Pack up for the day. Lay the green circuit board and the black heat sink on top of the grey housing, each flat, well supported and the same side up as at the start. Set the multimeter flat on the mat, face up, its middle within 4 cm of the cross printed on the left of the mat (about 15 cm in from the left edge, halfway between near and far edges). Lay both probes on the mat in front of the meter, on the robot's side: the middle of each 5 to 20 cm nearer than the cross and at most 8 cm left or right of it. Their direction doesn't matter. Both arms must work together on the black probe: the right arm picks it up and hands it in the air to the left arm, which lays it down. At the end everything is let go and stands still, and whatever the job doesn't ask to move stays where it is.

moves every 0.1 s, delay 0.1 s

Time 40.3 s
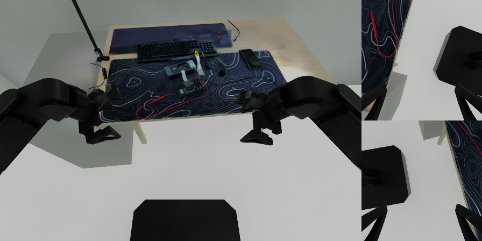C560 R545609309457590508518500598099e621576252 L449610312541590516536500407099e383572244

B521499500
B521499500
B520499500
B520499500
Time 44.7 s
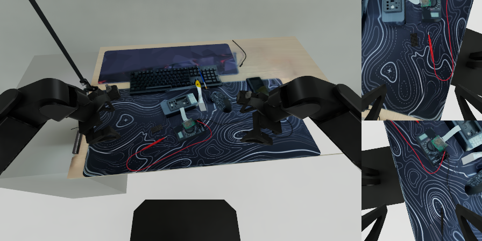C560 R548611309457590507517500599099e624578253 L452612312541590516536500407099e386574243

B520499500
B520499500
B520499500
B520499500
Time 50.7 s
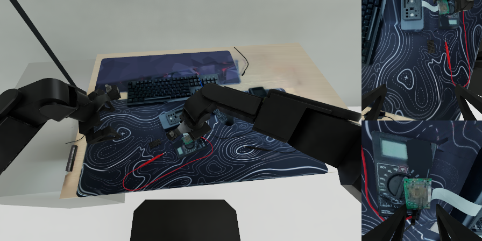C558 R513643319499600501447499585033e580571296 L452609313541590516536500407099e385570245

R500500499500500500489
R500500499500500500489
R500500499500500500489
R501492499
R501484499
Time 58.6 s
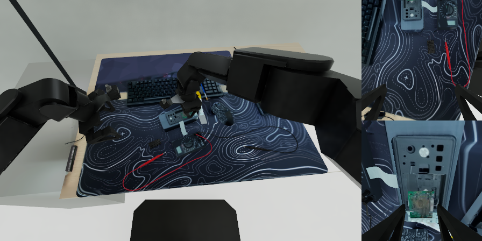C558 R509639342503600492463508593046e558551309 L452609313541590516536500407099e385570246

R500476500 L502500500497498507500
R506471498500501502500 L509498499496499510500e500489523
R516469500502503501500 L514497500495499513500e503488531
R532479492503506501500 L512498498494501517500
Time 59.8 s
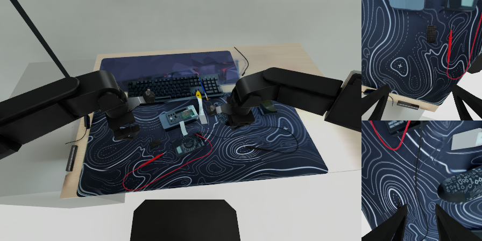C558 R554630321501600498497502600040e614551286 L462618311500600500544500410082e392558275

R557500468501511501500 L530534504500501500487
R553501472502510500500 L530537501499500500480
R550502474502510500500 L527540497498500501487e528513518
R535512480501507500500 L517539497498500501493e522506516
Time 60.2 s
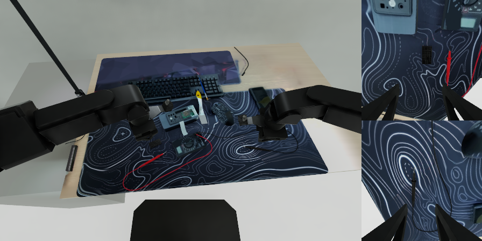C558 R576631310500600501512500599040e630547271 L474631313502600501544500410054e402564281

R525521486500504499500 L506532500
R510524493 L500520506
R507524498 L501516503
R502515501 L501510501
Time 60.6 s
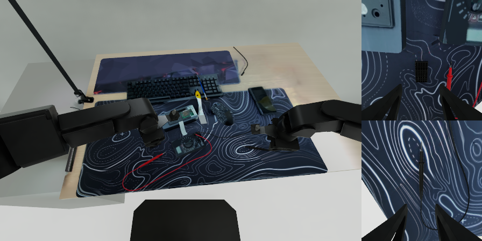C558 R583638307500600502515498599040e633547266 L476639314501600501544501410054e406566284

R499508498 L502506499e504498505
R500503499 L502504498e503497504
R501503499 L502502498
R500503499 L502498503
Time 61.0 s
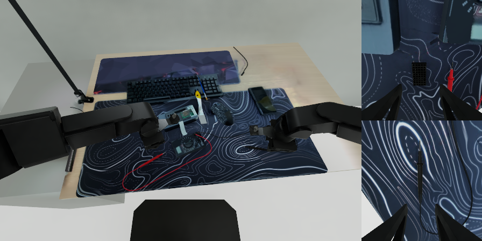C558 R582640306500600501515499599040e632548266 L475642312499600500543500410054e407566284

R501503499 L503498503
R500502499 L503499501
L502500501
hold
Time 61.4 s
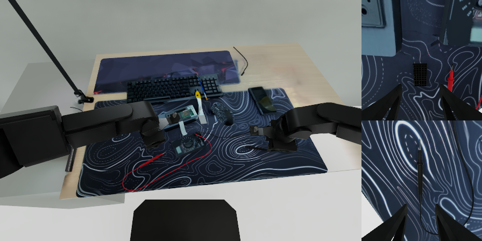C558 R582640306500600501516499599040e632548266 L476641312500600500543500410054e407566285

hold
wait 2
L499507500
L498515500500499500500
L496519498
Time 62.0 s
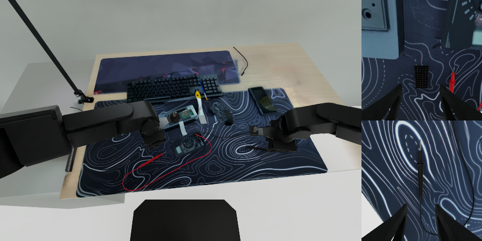C558 R582640306500600501516499599040e632549266 L476643314501600501544501410054e408566285

L496518496
L497516494
L497513494
L498509496
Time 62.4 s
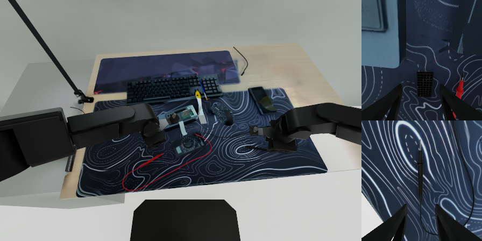C558 R582640306500600501516499599040e632549266 L476647315501600501545500411054e409567285

L498508495
L499507495e501499502
L499506494e501499502
L498503495
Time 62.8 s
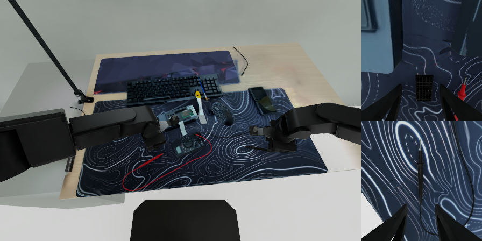C558 R582640306500600501516499599040e632549266 L475650313500600500544500410054e410568285

L499501498
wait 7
L499500499
L500500499500500500460
L499500499500500500460
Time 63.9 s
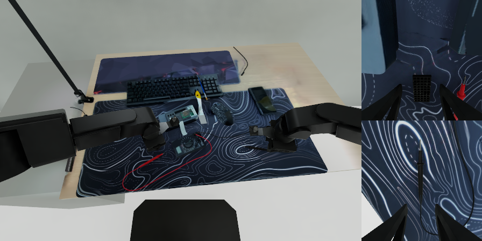C558 R582640306500600501516499599040e632549266 L476650313500600500544500410040e410568285

L499499500500500500471
L499498500500500500489
L499498500500500500489
L500499500500500500489
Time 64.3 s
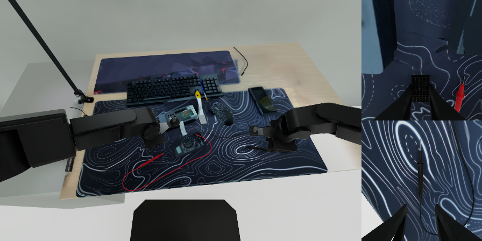C558 R582640306500600501516499599040e632549266 L476650313500600500544500410023e409567285

L500487500
L499475500
L504459505
L505449510502500498490
L515456522502501496490
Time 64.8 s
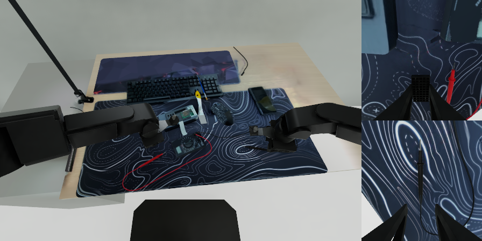C558 R582640306500600501516499599040e632549266 L475639313497600498544500410023e409563287

L522469528499503495490e513478524
L529485539498504497490e531481533
L532496551499504499490
L527505543497501499490
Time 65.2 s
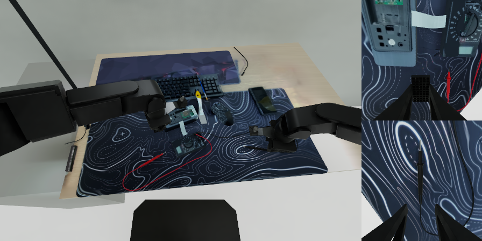C558 R582640306500600501516499599040e632549266 L486631325503600495537494407023e415557296

L517509536497500500490
L506512523e523494513
L500515516500497501490e516496509
L498512506
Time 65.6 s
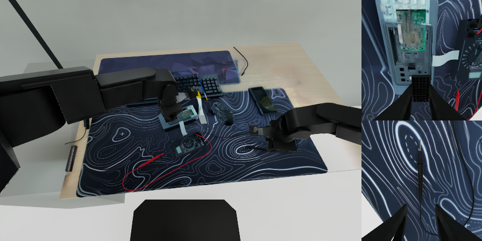C558 R582640306500600501516499599040e632549266 L491636334504600492537492407023e426556302

L500509503
L501505502
L502504501
L501502501
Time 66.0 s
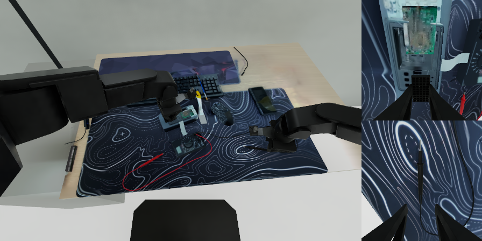C558 R582640306500600501516499599040e632549266 L491638335503600493538492408023e428556303

L502501500
L502501500
L502501500
hold
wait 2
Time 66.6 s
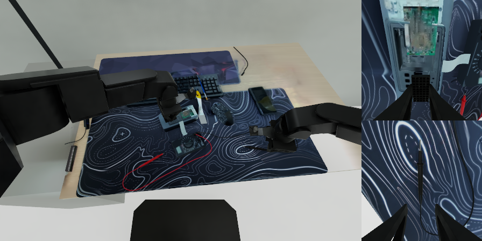C558 R582640306500600501516499599040e632549266 L491638335503600492538492408023e428556303

hold
hold
hold
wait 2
L500500500500500500516
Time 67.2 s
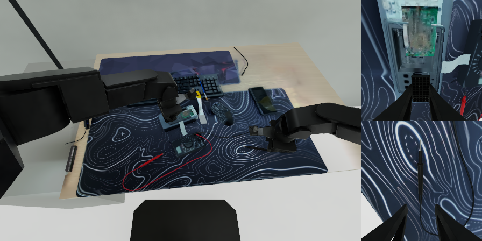C558 R582640306500600501516499599040e632549266 L491638335503600492537492408024e429556303

L500500500500500500516
L500500500500500500513
hold
hold
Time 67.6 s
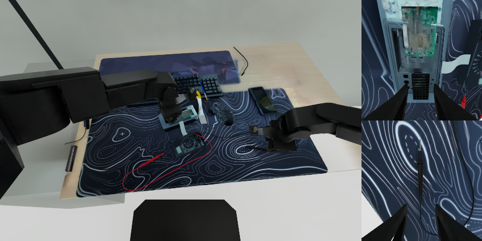C558 R582640306500600501516499599040e632549266 L491638335503600492537492408037e429556303

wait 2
L500488499
L500476499
L498471492
L493470486502499498500
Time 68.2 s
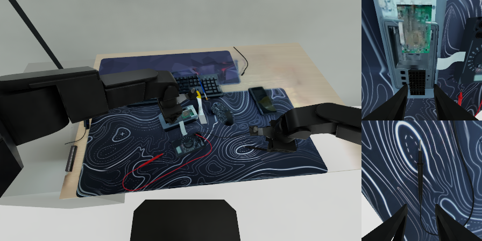C558 R582640306500600501516499599040e632549266 L491634333502600492538492408037e425556301

L483481469503497499500
L480491453503497500500e462495483
L477499438502498500500e461499478
L476503430501499501500
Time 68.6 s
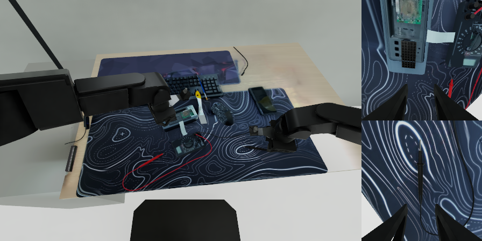C558 R582640306500600501516499599040e632549266 L483630321501600499546499411037e413554296

L478502432500499500500
L481501438500499499500
L486507455
L490516466499500499500
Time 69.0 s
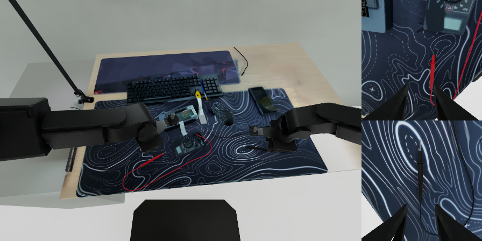C558 R582640306500600501516499599040e632549266 L475633300500600501549501413037e404558287

L493520483
L496519490e503504500
L495511498e502499503
L495504500
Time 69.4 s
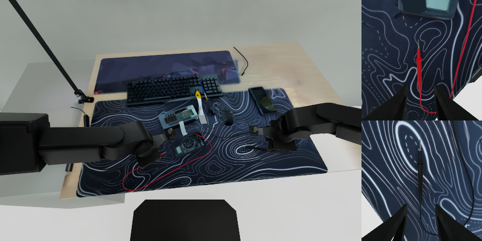C558 R582640306500600501516499599040e632549266 L473641294500600500549500413037e402561284

L499499501
L500498502
L500498502
L500498501
hold
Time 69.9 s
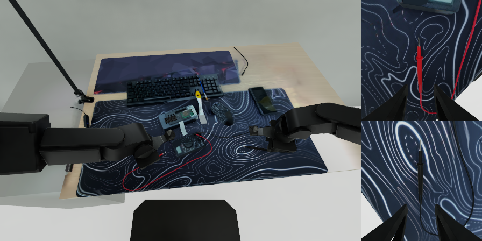C558 R582640306500600501516499599040e632549266 L473641295500600501550500413037e403560284

hold
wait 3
L498508500500499500500
L497516500500498500500
L495520499
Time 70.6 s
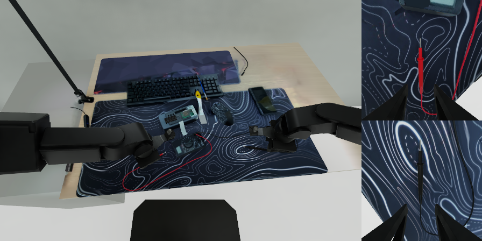C558 R582640306500600501516499599040e632549266 L473642297501600502551501414037e403561285

L496520495
L497516494
L498512496
L499509497
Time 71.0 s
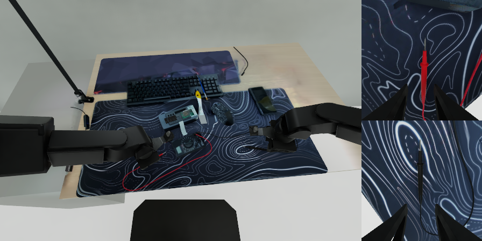C558 R582640306500600501516499599040e632549266 L472647296501600501552501415037e404563284

L499508497
L499506496
L499504496
L499503496
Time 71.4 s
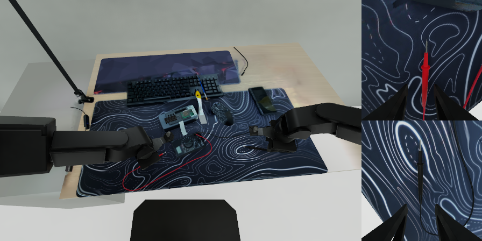C558 R582640306500600501516499599040e632549266 L472648296501600501552501415037e404563284

L499504496
L499503498
hold
hold
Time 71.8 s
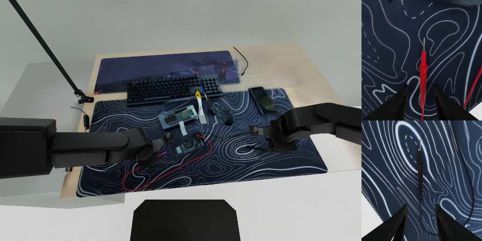C558 R582640306500600501516499599040e632549266 L472649296500600501552500415037e404564284

hold
L501500499500500500463
L500500499500500500463
L500500499500500500478
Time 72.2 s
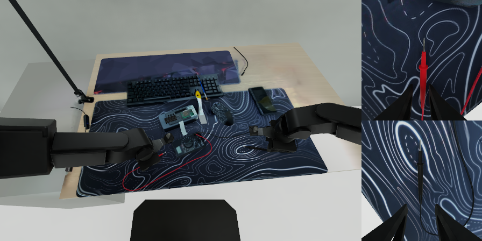C558 R582640306500600501516499599040e632549266 L472649295500600501552500414008e405564284

L500499500500500500493
L500499500500500500493
L500499500500500500493
L499487500
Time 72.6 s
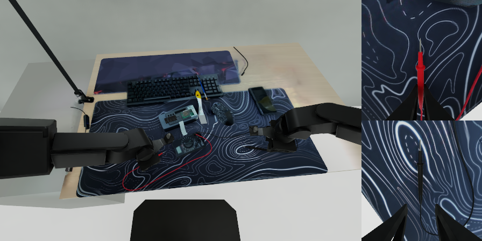C558 R582640306500600501516499599040e632549266 L472649295500600501552501414008e404563284

L499476500
L490473496501504499493
L480474496502507498493
L459485490501511500493
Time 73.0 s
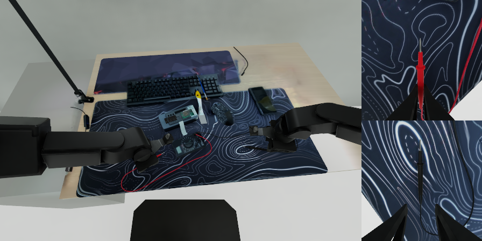C558 R582640306500600501516499599040e632549266 L468643293500600500547500412008e399559282

L448494483500516500493
L448499483500514501493
L455500487500511502493e474480477
L476506493500506500493e488494486
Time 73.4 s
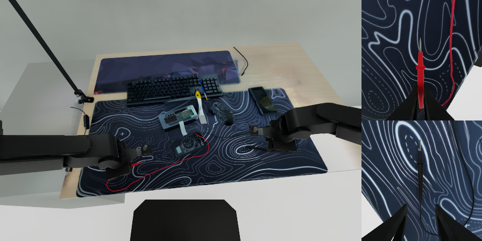C558 R582640306500600501516499599040e632549266 L450643286499600500525500403008e389551276

L489514499
L492515500
L496512501
L500507501
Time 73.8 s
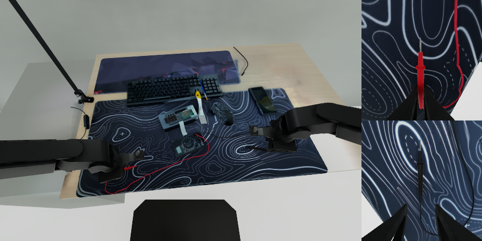C558 R582640306500600501516499599040e632549266 L447648286501600501526501403008e387550273

L500505500
L499503500
L499502500
hold
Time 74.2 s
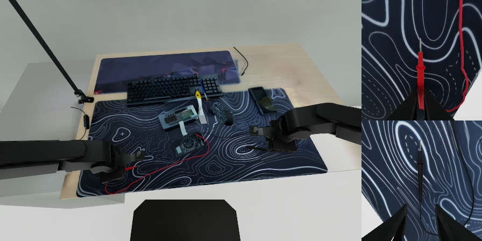C558 R582640306500600501516499599040e632549266 L447649286500600501526501403008e387551273

hold
hold
L499500499500500501521
L499500500500500500521
L501500499500500500517
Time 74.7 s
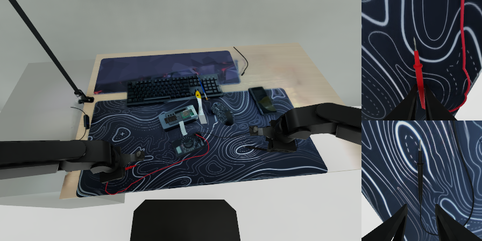C558 R582640306500600501516499599040e632549266 L447649286500600501525501403025e388551274

hold
hold
hold
hold
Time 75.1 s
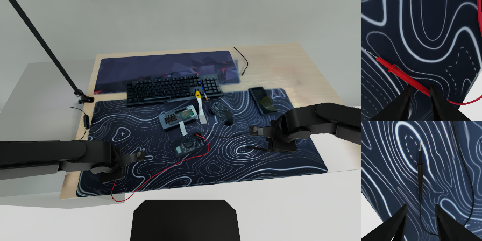C558 R582640306500600501516499599040e632549266 L447649286499600500525500403027e387550273

L500488500
L500476500
L506461502
L508452507
L524458514502499497511
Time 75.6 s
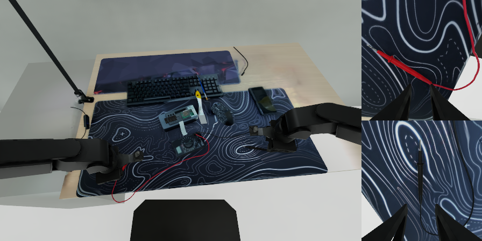C558 R582640306500600501516499599040e632549266 L448638286497600499526500403029e387549275

L536469516502498497511
L554481520501498497518
L565487523501498496513e537526531
L567490526502498496520e543526532
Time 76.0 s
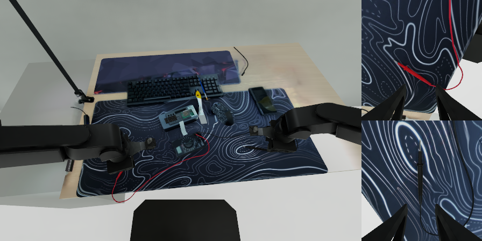C558 R582640306500600501516499599040e632549266 L468631293499600501530501404051e397552283

L560493526501496498514
L557497524500496500520
L559495527501495499513
L554494527501496499517
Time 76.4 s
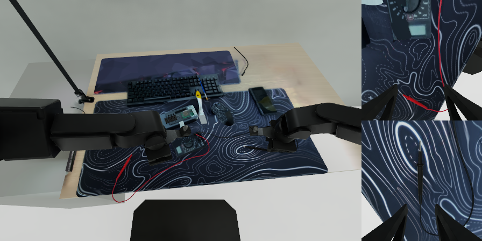C558 R582640306500600501516499599040e632549266 L489630299499600500534500406073e413559293

L547494527501496499511e547493529
L533502523501496500511e537489523
L520509519502498502506
L507517509
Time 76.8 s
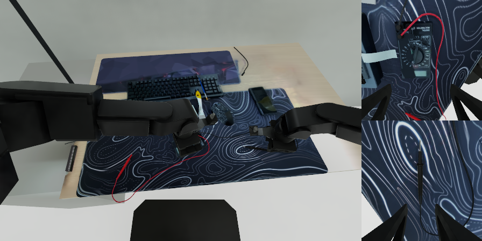C558 R582640306500600501516499599040e632549266 L506631307501600502537502407087e429560301

L500522503
L497515500e505498503
L497505500e503494504
L499498502
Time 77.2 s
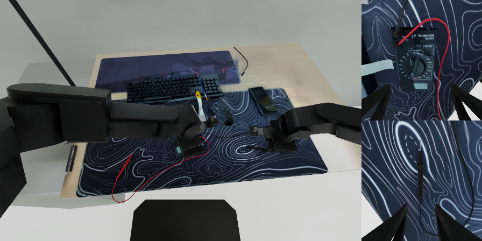C558 R582640306500600501516499599040e632549266 L505637305499600499538500407087e432561301

L501494506
L501495505
L501495505
L501496504
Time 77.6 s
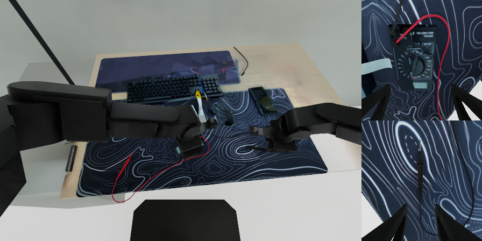C558 R582640306500600501516499599040e632549266 L505637307499600500538501408087e432561302

L501498501
hold
hold
R500509500 L497509503
R500517499 L493518506
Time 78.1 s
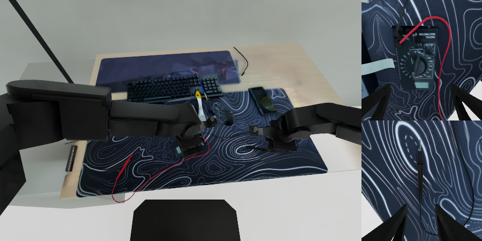C558 R582642307500600502516499599040e631550267 L506637308501600501538501407087e432561302

R501520498 L490525505
R501518498 L491526501
R502512500 L493523495
R502509500 L496517495
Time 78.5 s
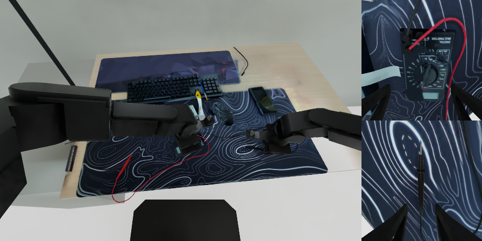C558 R582648306500600501516499599040e630552267 L504644310501600501539500408087e433562301

R502506499 L497511498
R502505499 L497509497
R501504500 L497508496
R500503500 L497507496
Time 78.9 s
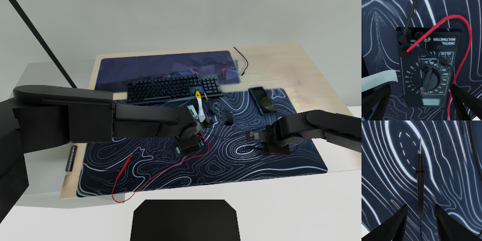C558 R582649306500600501516499599040e629553268 L504645310501600501539500408087e433563301

L497506496
L497506496
L497506496
L498504497
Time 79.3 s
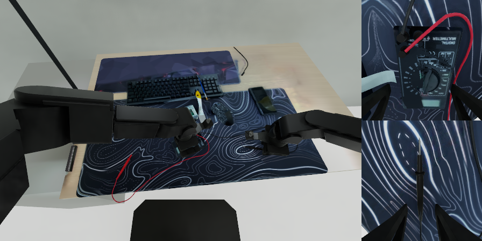C558 R582649306500600501516499599040e629553268 L503646309500600501539500408087e434563301

L499502499
hold
hold
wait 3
R501500500500500500460 L500500500500500500467
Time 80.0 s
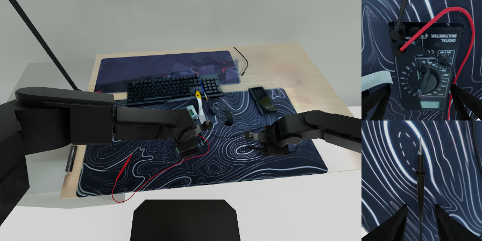C558 R582650306500600501515499599032e629553268 L503647309500600501539501408081e434564300

R501499500500500500460 L500500500500501500467
R501499501501501500475 L500499500500500500480
R501498501500501500494 L499499500500500500489
R501498501500501500494 L500499500500500500489
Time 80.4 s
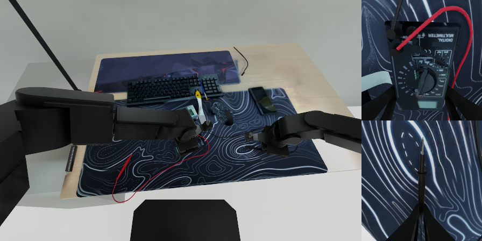C558 R582650306500600501515499599007e629553268 L503647309500600501538500408066e433563300

R501499501500501501494 L499499500500500500489
R501489500499502501494 L499488500
R501480500497503501494 L498476500
R492471502496505503494 L490470496500502499490
R488464508497506504494 L480468497501503498490
R474466511498506504494 L460478493501504498490
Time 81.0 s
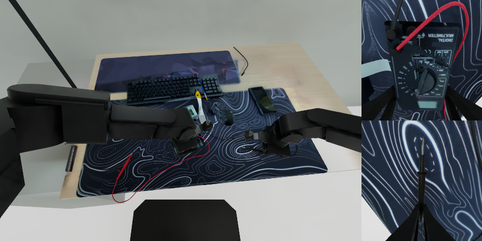C558 R579644303498600492522509597007e629553269 L499640307498600500536501407066e427560299

R463473508497507504494 L449486487500506498490
R449478505496506506494 L438491486500507500490
R438479505495505507494 L437492489501507500490
R439477506495505507494 L439492503501507499490
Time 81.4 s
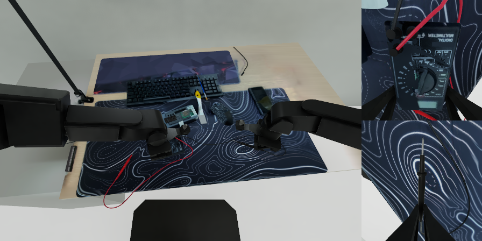C558 R564637303494598483533518592007e625555273 L476638302499600500527500404066e409552294

R443477507495506506494 L439493514501507500490
R444477506495506506494 L440495532502506501490
R442477506495506506494 L439498543502504502490
R442476505495506506494 L440500548504502503490e484481492
